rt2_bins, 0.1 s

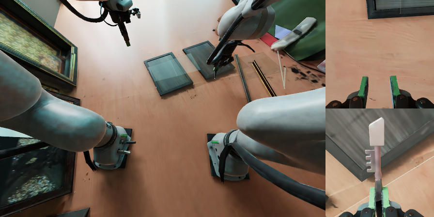R 473 -290 92, -11 2 -99, -16 -99 -1, 12. L 559 287 202, 0 0 -100, -90 -43 0, 34. Camera -61 6 600, 41 6 -91, 7 -100 -3

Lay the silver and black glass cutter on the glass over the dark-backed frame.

0 140 128 128 128 128 130 255 128 128 128 128 128 128 159
